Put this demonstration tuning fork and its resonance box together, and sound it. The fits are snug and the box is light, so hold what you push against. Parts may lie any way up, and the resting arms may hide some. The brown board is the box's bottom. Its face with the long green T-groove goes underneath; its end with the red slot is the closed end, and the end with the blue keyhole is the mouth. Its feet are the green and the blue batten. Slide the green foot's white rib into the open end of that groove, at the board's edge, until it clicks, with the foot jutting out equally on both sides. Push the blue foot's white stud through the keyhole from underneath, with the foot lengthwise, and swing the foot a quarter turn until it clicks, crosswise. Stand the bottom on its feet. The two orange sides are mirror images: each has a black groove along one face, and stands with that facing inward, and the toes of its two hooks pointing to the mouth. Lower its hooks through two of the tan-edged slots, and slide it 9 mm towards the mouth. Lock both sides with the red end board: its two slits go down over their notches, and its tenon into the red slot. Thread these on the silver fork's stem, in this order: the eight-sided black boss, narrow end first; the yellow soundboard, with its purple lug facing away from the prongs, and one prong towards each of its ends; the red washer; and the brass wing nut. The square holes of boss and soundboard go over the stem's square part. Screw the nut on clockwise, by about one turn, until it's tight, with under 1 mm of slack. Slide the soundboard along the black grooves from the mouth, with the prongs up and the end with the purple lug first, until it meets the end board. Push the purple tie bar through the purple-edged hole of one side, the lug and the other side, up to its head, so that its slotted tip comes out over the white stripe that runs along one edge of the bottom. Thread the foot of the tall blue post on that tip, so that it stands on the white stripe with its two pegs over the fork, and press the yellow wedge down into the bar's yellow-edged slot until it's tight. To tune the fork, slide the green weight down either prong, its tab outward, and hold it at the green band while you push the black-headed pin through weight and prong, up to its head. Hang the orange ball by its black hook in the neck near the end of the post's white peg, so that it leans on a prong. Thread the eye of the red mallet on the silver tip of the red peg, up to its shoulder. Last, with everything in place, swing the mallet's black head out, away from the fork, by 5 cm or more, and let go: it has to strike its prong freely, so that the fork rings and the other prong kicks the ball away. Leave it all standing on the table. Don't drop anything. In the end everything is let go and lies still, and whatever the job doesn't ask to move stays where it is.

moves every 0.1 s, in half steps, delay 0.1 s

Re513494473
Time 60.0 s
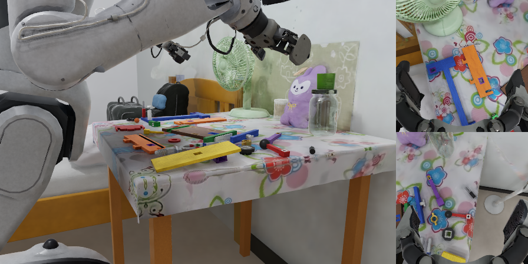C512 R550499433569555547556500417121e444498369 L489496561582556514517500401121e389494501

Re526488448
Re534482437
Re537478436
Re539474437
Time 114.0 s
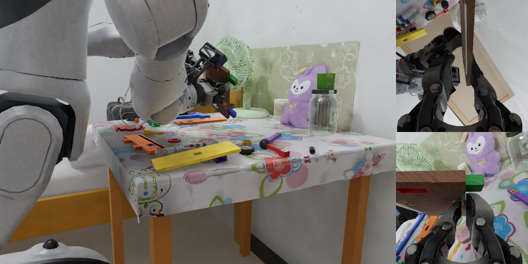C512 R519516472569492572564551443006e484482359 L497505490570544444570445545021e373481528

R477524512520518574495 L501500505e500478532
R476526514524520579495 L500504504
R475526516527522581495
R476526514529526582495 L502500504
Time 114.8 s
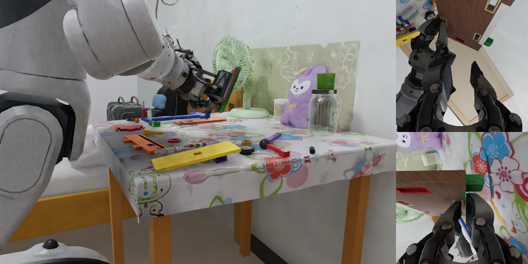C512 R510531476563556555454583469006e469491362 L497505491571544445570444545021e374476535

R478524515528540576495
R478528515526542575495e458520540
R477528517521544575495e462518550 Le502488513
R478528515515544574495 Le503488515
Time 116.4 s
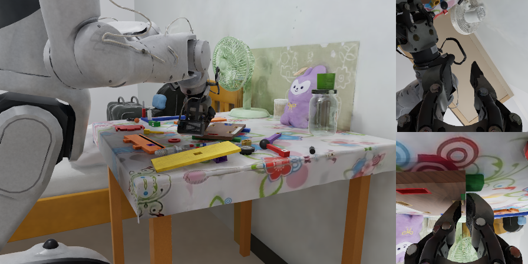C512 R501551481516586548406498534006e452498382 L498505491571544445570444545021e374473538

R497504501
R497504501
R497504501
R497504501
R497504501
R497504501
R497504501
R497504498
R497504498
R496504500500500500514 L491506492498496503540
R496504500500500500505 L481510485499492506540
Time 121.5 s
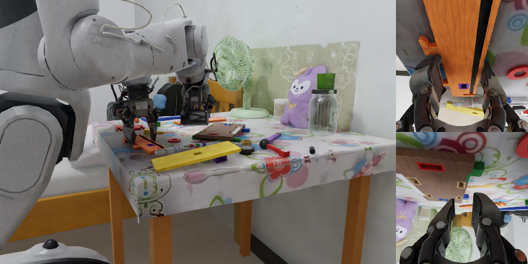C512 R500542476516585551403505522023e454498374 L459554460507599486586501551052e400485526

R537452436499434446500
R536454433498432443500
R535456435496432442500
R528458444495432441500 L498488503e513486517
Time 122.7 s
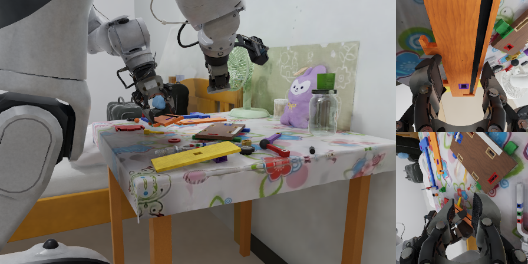C512 R510516457504564577527573437023e487460334 L477537468544589485588462529052e403472541

R496476528500434444500 L606438552511544425490
R493476535501438450500 L598446550511540433490
R493482533500444456500 L591452550511536437490
R494490534500460468500 L569464537509528452490e493490508
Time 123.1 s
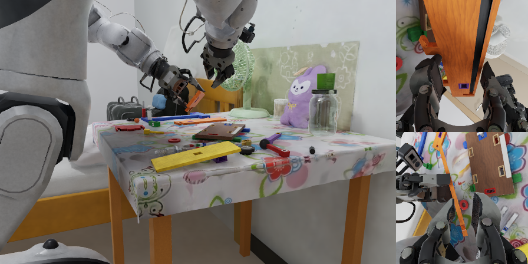C512 R509512462492565575577552463023e493457339 L499524477577556470560420502052e399462550

R494500534501472478500e525500533 L547478530507520467490e497500501
R493512533500486488500e520504530 L525486510501510482490
R496518530500496496500 L510496503
R495510520 L504494493
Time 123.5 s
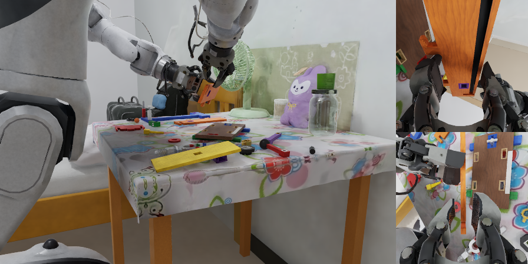C512 R508513468489567573589540477023e497458345 L508521483583542463542409492052e398461551

R498504508 L503494495
L501494494
L501492494
L501494494
L501494494
L501494494
L501494494
L501494494
L501494494
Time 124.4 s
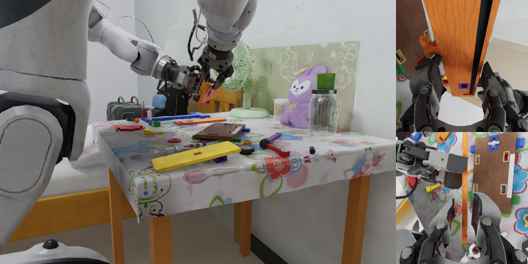C512 R507514470488567574589540478023e498459347 L508521482583541463542409492052e399461551

L502496497
hold
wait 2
R498512511
R497524521
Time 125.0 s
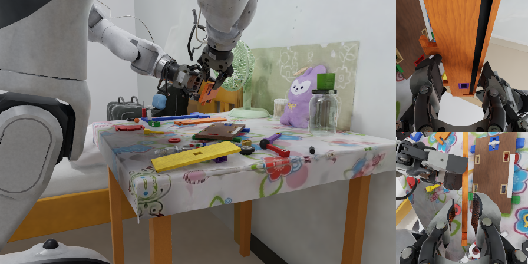C512 R507514470488567574589540478023e498459347 L508520482583541462541409492052e399461551

R493532528499502502500
R493532533
R493522524
R495512513
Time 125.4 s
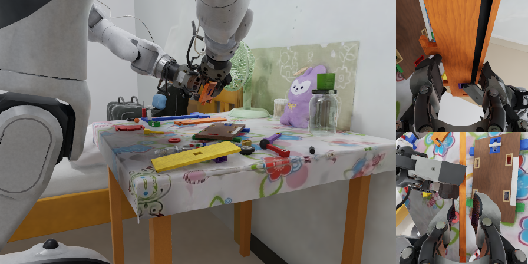C512 R506520476489567574589540477023e499463352 L508520482583541462541409492052e399461551

R499504506499500502476
R499502502499500502476
R500500500500500500488
R500498500500500500492
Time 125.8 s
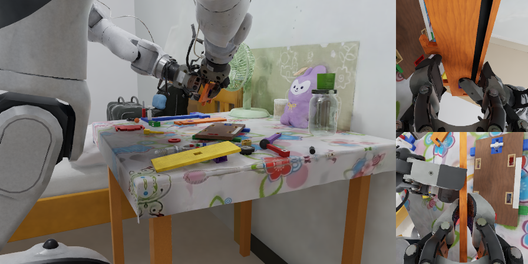C512 R506521477489567573588541477008e499464354 L508520482583541462541409492052e399461551

R500498500500500500492
R500498500500500500492
L500500500500500500514
L500500500500500500511
L497500501500500500509
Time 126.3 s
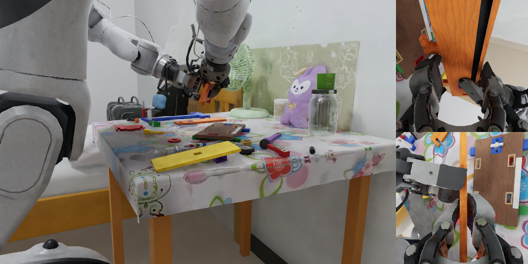C512 R506521477489567573588541477008e499464354 L508520482583541462541409492052e399461551

hold
L481494510502500501500
L466488519503498502500
R509506501499502495492 L478512526517490507460
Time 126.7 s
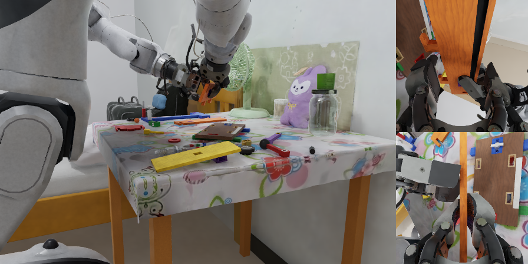C512 R506521477489567573588541477008e499464354 L506518483583541463541409492061e398461551

R517514503498502487492 L494538527528484512460
R540532507495506469492 L513562529542476515460
R561548510489510455492 L523582536555468520470
R557552512489508455492 L526576531551472520483
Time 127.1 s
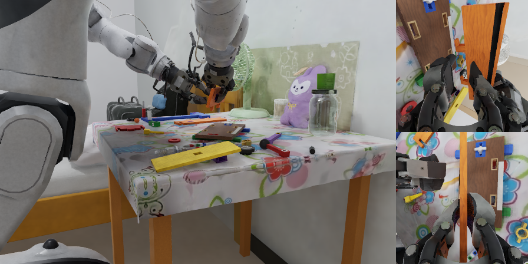C512 R511524477499569572592529473008e499464355 L506526491583554484550416479018e399462550

R550550513492508458492 L523568525541476517500e547562435
R530548508493504475492 L527558520526484511500e533548443
R506548506496500491492 L530550513512490507500
R501532503 L524532511507494504500
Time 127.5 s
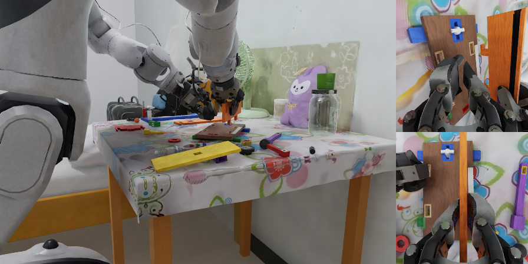C512 R523535479524571566594500466008e499467361 L512541497575564517565432465000e410473538

R497520501 L516518505
R499506502 L508506502
R499504502
hold
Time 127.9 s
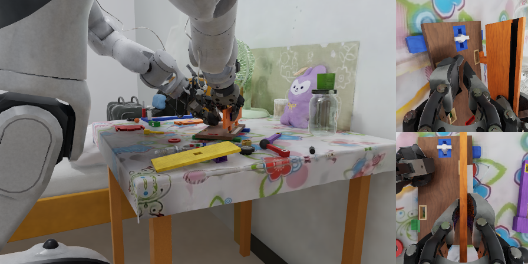C512 R523538479525571566594499466008e499468362 L515545498574564520566434465000e413475535

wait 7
R498502499501498503492
R498504499
R504506498501498503492
R504506498
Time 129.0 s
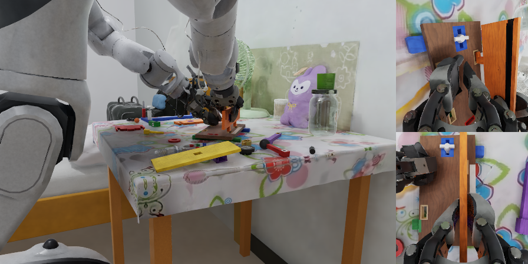C512 R522539479522571567595500468008e499469362 L515545498574564520566434465000e413475535

R505506499
R503506499
R500506500
hold
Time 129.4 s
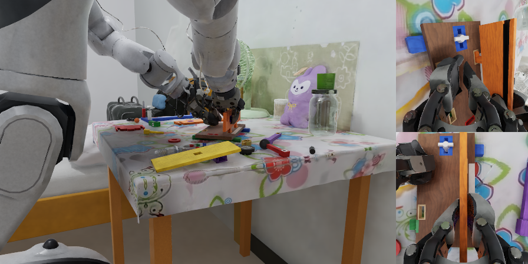C512 R523540479522571567595501468008e499469362 L515545498574564520566434465000e413475535

R498504499
hold
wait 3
R500504500 L500504500
R500510500 L500510500
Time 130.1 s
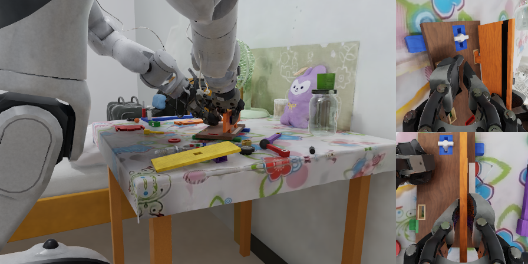C512 R523541479522571567595501468008e499469362 L515545498574564520566434465000e413475535

R500514500 L501516503
R500516500 L499518502
R501512503 L497516501
R501506503 L498512499
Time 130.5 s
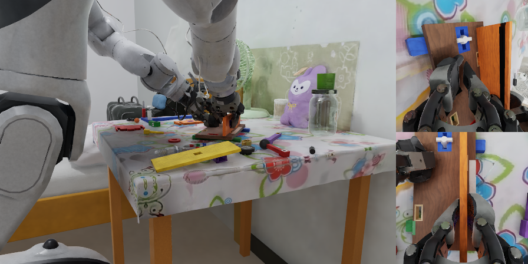C512 R523544479522571567595501468008e498470363 L516547499575563520566433465000e413475535

R501502505 L496512500
R502502508 L493512500
R503500511 L493512500
R503500511 L493512500
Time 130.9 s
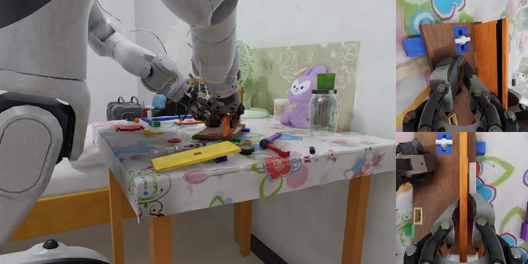C512 R523544480522571567595501468008e498470364 L516547499575563520565433465000e414475534

R503500511 L493512500
R505500512 L493512500
R503500511 L491512499
R500500507 L490512497
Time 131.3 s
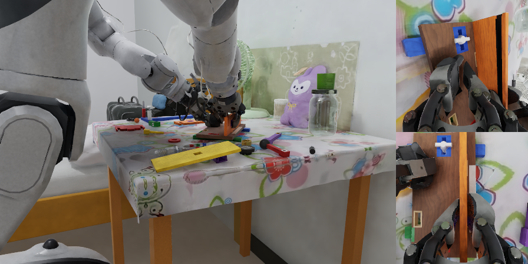C512 R524544482522571567595500468008e499471366 L517547499575562520565433465000e414475534

L490512494
L490512494
L490512494
L490512494
L490512494
L491512495
L491512495
L491512495
L491512495
L491512495
L491510495
L491510495
L491512495
R499500502501500503514 L479500492
R499500502501500503511 L467490490
R500498500500500500508 L467480504500508500500
